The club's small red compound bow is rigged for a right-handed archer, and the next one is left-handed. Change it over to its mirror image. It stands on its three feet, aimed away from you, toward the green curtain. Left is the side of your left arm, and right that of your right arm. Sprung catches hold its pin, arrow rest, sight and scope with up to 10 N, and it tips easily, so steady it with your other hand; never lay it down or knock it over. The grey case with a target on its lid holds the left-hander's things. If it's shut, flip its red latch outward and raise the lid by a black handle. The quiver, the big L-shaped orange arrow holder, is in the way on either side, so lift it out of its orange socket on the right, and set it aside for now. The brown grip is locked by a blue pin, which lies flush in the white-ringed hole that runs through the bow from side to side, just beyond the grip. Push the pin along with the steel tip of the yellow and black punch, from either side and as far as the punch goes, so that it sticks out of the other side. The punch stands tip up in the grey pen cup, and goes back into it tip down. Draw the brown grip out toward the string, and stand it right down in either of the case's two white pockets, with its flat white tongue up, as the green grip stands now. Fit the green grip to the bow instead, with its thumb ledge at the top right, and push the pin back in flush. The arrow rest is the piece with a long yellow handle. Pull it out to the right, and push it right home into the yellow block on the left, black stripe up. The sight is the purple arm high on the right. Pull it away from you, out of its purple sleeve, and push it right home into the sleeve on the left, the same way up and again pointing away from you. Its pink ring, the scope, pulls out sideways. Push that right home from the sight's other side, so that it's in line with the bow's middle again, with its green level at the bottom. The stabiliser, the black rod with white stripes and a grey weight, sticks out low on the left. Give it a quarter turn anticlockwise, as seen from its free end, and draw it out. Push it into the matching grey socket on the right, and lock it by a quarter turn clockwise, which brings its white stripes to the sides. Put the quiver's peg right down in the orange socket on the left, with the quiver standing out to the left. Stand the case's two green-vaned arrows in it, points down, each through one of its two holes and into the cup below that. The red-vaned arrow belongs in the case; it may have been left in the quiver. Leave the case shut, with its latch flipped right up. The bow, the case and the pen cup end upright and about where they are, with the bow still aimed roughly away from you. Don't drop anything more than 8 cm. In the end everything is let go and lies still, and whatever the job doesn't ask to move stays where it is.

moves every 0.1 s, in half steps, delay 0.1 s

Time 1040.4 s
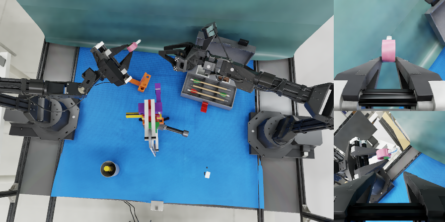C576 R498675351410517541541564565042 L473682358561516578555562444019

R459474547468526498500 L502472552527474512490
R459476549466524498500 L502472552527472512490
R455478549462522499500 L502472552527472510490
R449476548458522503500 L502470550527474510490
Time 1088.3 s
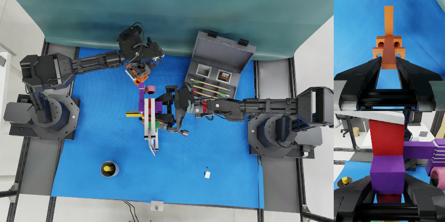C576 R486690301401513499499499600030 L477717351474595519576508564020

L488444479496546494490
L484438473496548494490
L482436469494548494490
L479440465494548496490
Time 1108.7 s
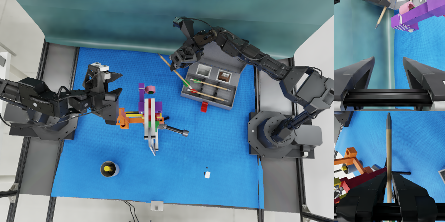C576 R506702345439577480562562548005 L470675323558561553489571431042

R439452494481512511497 L503494518525508488500
R435448493479512514497 L505494518527510488500
R437446493481510513497 L505494518527510488500
R435446491481510511497 L503494518525510486500
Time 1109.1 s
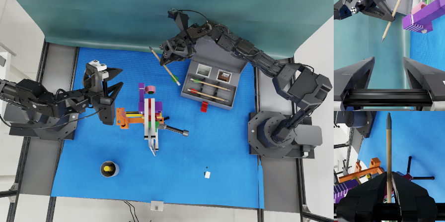C576 R496693347432570478562571533005 L471673326566548558491582443042

R431444493479512512497 L503494520525508486500
R429446491481512511497 L504494522525508488500
R429446489481512513497 L504494524527508488500
R427446487481512513497 L502494524527508488500
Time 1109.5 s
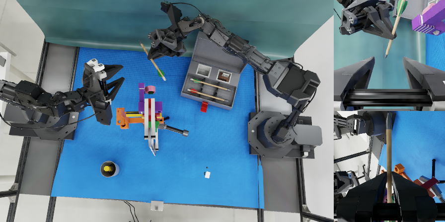C576 R486684348426563477560578517005 L472670329573534560495590456042

R429446485481512511497 L502496522525508488500
R433450485483510511497 L502496522523506488500
R441454484485508511497 L501498520521506490500
R457468485491504509497 L501502514516504495500
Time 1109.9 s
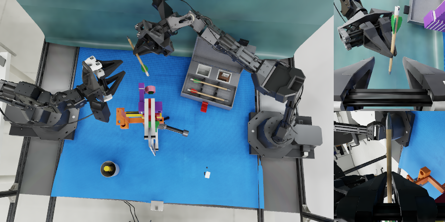C576 R475676348420555477557582502005 L472668332578519560500595469042

R475482488496500506497 L509506515508502497500
R487488487 L519512517
R493492488 L517514515
R493496488 L519516513
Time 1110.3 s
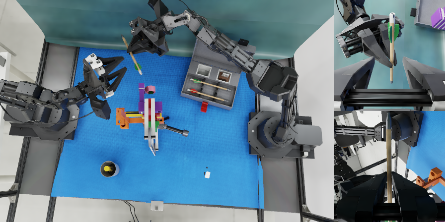C576 R472674348418553477555584498005 L474667334579514559502596474042

R493494488 L519512513
R493494488 L519512513
R495496490 L519506515
R497498492 L515504509
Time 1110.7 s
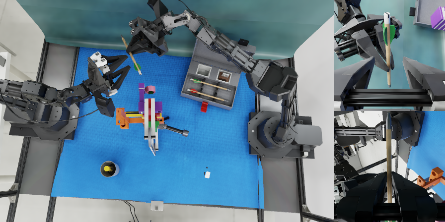C576 R471673347418552476554584498005 L476669336579515559501597474042

R498498494 L515506509
L517506511
L517506511
L511504507
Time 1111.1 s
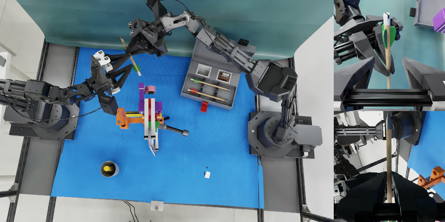C576 R471673346418552476554584498005 L478669338579515559501597474042

L508502503
L506504502
L506504502
L504504502
L504504502
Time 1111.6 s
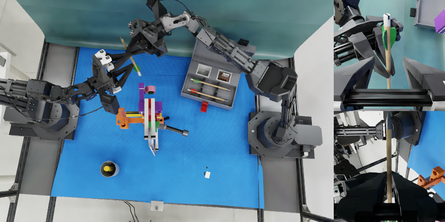C576 R471673346418552476554584499005 L479670338579515559501597474042

hold
hold
hold
hold
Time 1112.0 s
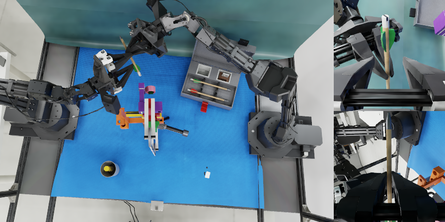C576 R471673346418552476554584499005 L479670338579515559501597474042

hold
L504498500500498500500
L506494498500496500500
L504496498500496502460
L504500496500500502460
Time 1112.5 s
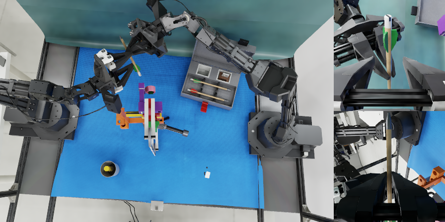C576 R471673346418552476554584499005 L480669339578515561502597474035

L503502492500502502473
L503500492502502502493
L502498494
L503500492
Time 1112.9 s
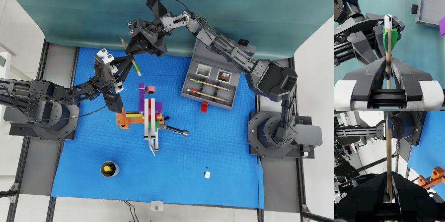C576 R471673346418552476554584499005 L480669339577516562502596473005

L502498496
L502498494
L502498496
L502498496
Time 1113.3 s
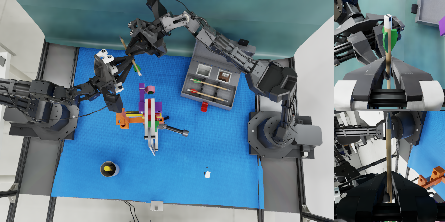C576 R471673346418552476554584499005 L480669339577516562502596474005

L502498496
hold
L502498496
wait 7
R502500504500500500523
R500502504500500498523
R500500502500500500516
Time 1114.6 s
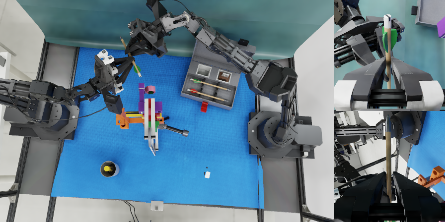C576 R471673346418552476554584499017 L480669338578515561501597475005

L493508515
L493508515
L493506515
L495506512
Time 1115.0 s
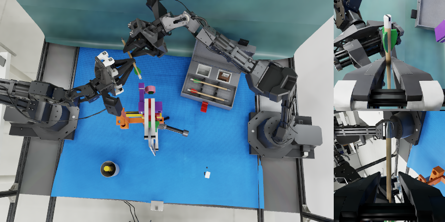C576 R471673346418552476554584499026 L481668337579515560501597475005

R502502502 L496506506
R504500502 L498504502
R506498504 L500504500
R508498505 L498504500
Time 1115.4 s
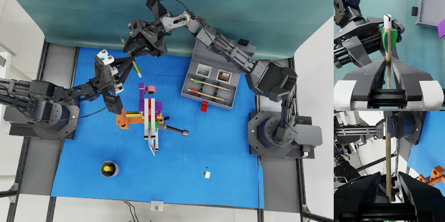C576 R471673346418552475554584499026 L480669338578515561501597475005

R512496503 L493504484492502497496
R514494503 L486504469487502493496
R514490501 L474504442477504488496
R514484501 L466500422473506486496
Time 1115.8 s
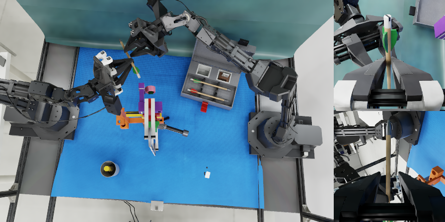C576 R471674347418552475554584498026 L479670336577517561504595469005

R514484499 L471500434477506488496
R516480499 L473500434473506486496
R518478499 L469502432467504482496
R518478499 L471502428462506481496
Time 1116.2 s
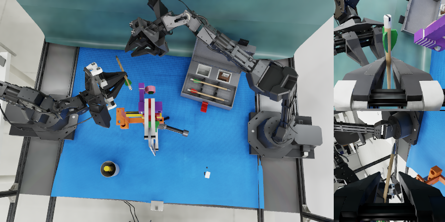C576 R472674347419553475555584498026 L474670325580520556511588453005

R518476499 L473500432462506481496
R518476499 L476500446462504481496
R518476499 L479500453464504481496
R518476499 L483500457464506481496
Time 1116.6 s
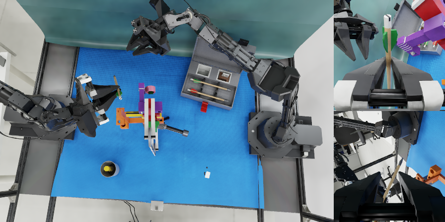C576 R473673348419553475555584498026 L469671315584523550521571433005

R518478499 L483498461464506481496
R518478499 L483498465462506481496
R518478499 L484498467462506481496
R520476497 L486500467465506483496
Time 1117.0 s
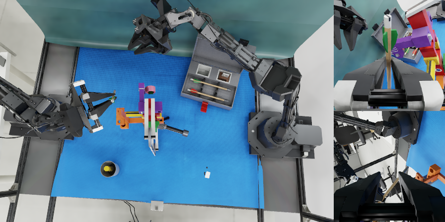C576 R475672348419552475555584498026 L466671310587524543527549417005

R520478499 L487500465465506483496
R518478499 L487500463465508483496
R518478497 L489498461465508483496
R518478497 L493502462469506484496
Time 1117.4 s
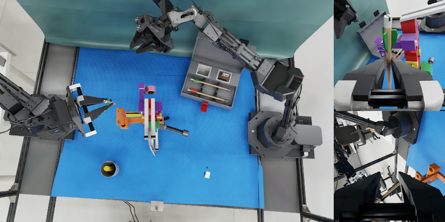C576 R476671349419552475555584498026 L464671305591523535530524408005

R516480497 L496504466475506488496
R514482497 L498504472483506491496
R514482497 L500502478489504493496
R514482497 L501506482496504494496
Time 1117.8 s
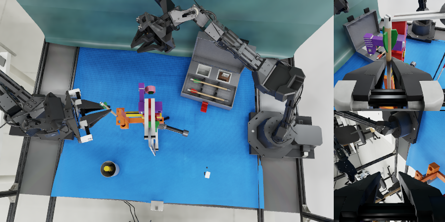C576 R477670349419552475555584498026 L463672301593522530530505405005

R514482497 L501514486
R514482497 L501518488502504500496
R512482495 L501516490
R512484497 L501510488504504502496
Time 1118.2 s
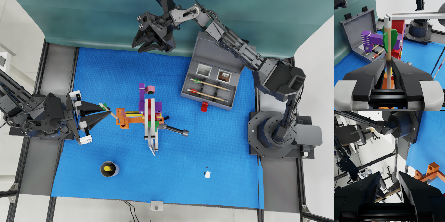C576 R478670349419552475555584498026 L463673300593521529530500405005

R512484495 L501508490506504502496
R512482495 L501506490506504502496
R508486497 L501504492506504500496
R504494500 L501504492506504500496
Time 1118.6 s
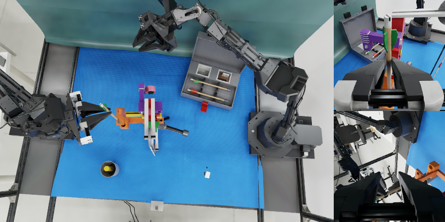C576 R479668348418552475554584499026 L462674300593522529530500405005

L503504490504504500496
L501504492
L502500496
hold
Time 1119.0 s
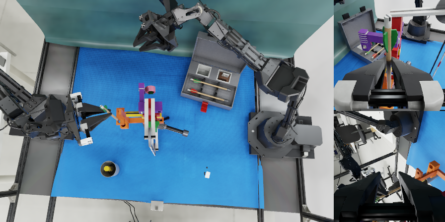C576 R479668348418552476554584499026 L463674299594521528529501404005

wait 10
L500504500
L500508502
L500510502
L500510502
L500514502
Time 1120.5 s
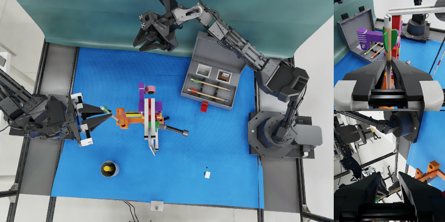C576 R479668348418552476554584499026 L463675298594521528528502404005

L500516502
L502514502
L502516502
L502516502
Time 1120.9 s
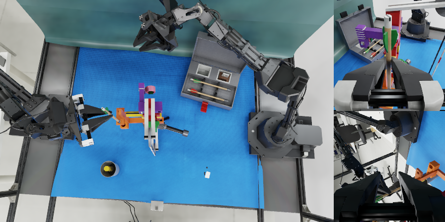C576 R479668348418552476554584499026 L463678298594521527527502404005

L500514504
L500514504
L502518504
L502518504
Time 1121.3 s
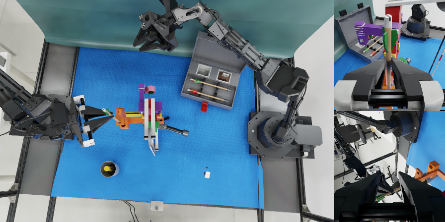C576 R479668348418552476554584499026 L463680298594521527527502404005

L500518506
L500518504
L500514504
L500514504
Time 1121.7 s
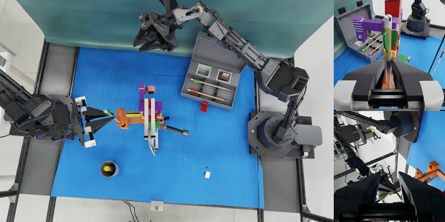C576 R479668348418552476554584499026 L463683298594521527527502404005

L502516504
L502518504
L502518506
L500518506
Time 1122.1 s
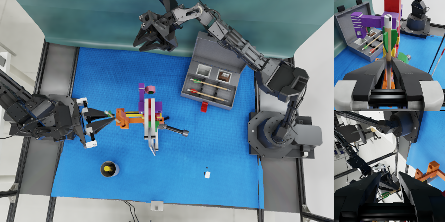C576 R479668348418552476554584499026 L463685298594521527527502404005

L500512506
L500514506
L500516506
L500518506
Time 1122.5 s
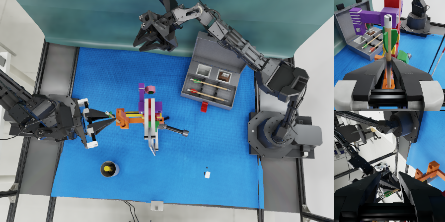C576 R479668348418552476554584499026 L463688298594521527527502404005

L502518506
L503518508
L500514506
L500514506
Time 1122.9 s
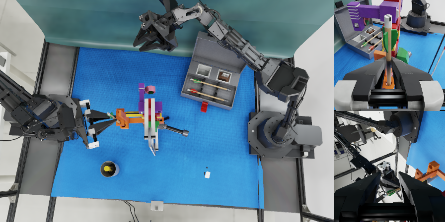C576 R479668348418552476554584499026 L464690298594521527527502404005

L500516506
L500518506
L500518506
L500518506
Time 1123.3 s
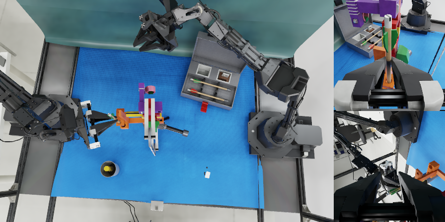C576 R479668348418552476554584499026 L464693298594521527527502404005

L501514508
L501512508
L501516508
L501518508
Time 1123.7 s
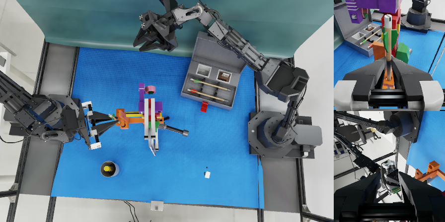C576 R479668348418552476554584499026 L464695297594521526527502404005

L501518508
L501520508
L500512506
L500500500500500500496
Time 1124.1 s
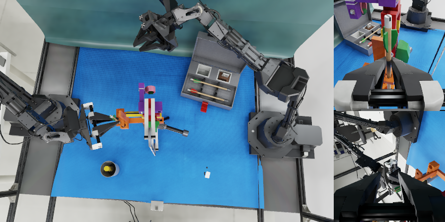C576 R479668348418552476554584499026 L464698297594521526527502404005

L500500500
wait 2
R504516504506498496500 L500500500500500500520
R510534505509496491500 L500500500500500500520
R519558511517494485500 L500500502500500500514
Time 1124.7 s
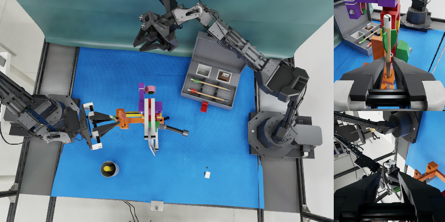C576 R479669349419553476555584501026 L464698297594521526526502404015

R525574514520492478500
R527570514519492481500
R533572514518492479500
R537572515520490478500
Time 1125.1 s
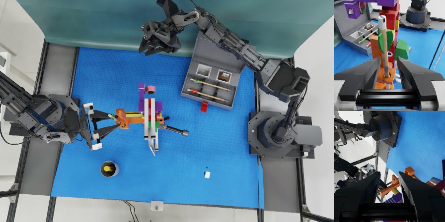C576 R483681350427564478563576513026 L464698297594521526526502403023

R537572513518490479500
R541572511518488479500 L498500502
R545572511518486479500 L496500500
R543566511516488479500 L494498500
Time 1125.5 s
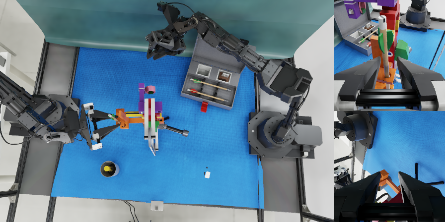C576 R489694352437575482570566527026 L464698297594521526526502403023

R547566509515486479500 L492498499
R551566508516484477500 L492498497
R549564506515486479500 L492498495
R553562506514484477500 L491496493
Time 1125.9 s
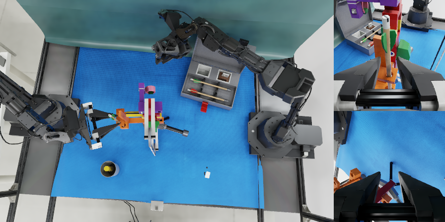C576 R497705353449584484575553540026 L464698298594521527527502404023

R554562504514482477500 L489496493
R552556504513484479500 L490496495
R556556504511482479500 L490498495
R560558504510480477500 L490500495
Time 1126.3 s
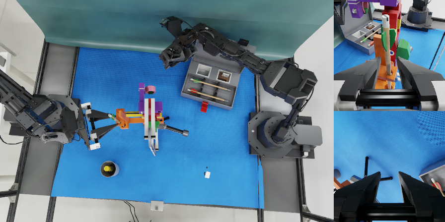C576 R505716353461591486575540553026 L462697297594521527527502404023

R556552504509482479500 L492498495
R558550502508482477500 L490498495
R564552499510478477500 L489498493
R558546498509480479500 L489498493
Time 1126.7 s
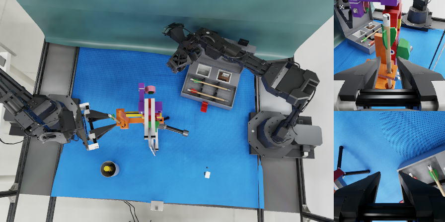C576 R514724353474596487571527565026 L461697297594521527527502404023

R560546498506480477500 L492498495
R566548499506478475500 L490498495
R560542498505480480500 L492498495
R564540497504480478500 L489498493
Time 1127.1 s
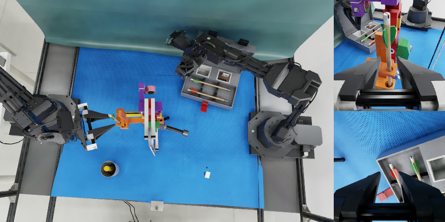C576 R524732352488599489564516576026 L460697297594521527527502404023

R570542497504476476500 L490498495
R560536496503480480500 L492498495
R566536495502478478500 L492498495
R572536493502476476500 L490498495
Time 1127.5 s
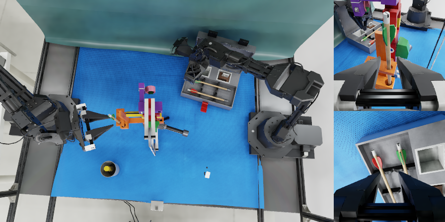C576 R534738351501600491553507584026 L459696296594521527527502404023

R562532493501480480500 L489500493
R556528494499482482500 L491500493
R552524496499484482500 L494500494
R548522497499484482500 L494500494
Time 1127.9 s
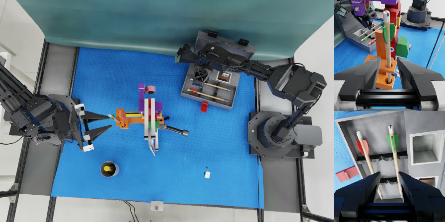C576 R544743349512599492542502591026 L458696296594521527527502404023

R542520495499488484500 L494500494
R534518496499492488500 L494500494
R530516496499494490500 L494500496
R528512496499494490500 L494500496
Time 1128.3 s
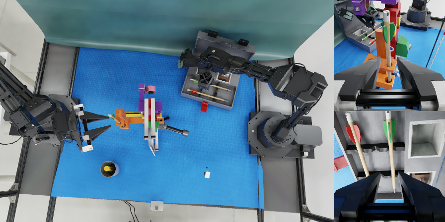C576 R549745349519598493534500594026 L457696296594521527527502404023

R526512498499494490500 L496500496
R526512498497494490500 L496500494
R524514496497494490500 L496500494
R524512496499496490500 L496500494
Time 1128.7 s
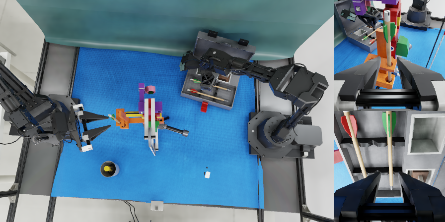C576 R552746348522597494530499595026 L457696296594521527527502404023

R518510499499498492500 L496500496
R512508499
R510508497
R510508497
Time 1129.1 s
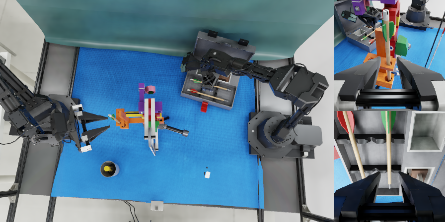C576 R554746348524597495528498596026 L456696295594521526527502404023

R508508497
R506506500
R504506500
R502506498
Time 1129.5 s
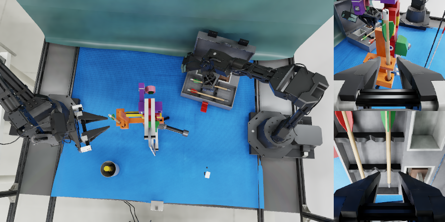C576 R554746348525597495528498596026 L456696295594521526526502404023

R502506498
R502506498
R502504500
hold
hold
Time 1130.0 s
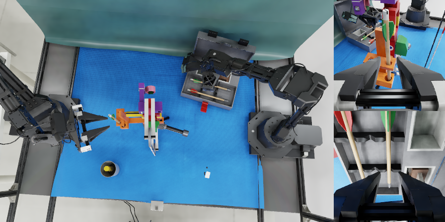C576 R555747348526597494528498596026 L456696295594521526526502404023

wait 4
R500510498
R500520500
R498534500500500502500
R498542498
R498538498
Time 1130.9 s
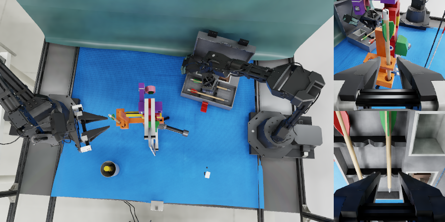C576 R555751348526596494528498596026 L456696295594521526526502404023

R500532498
R500518498
R500508500
R500504502
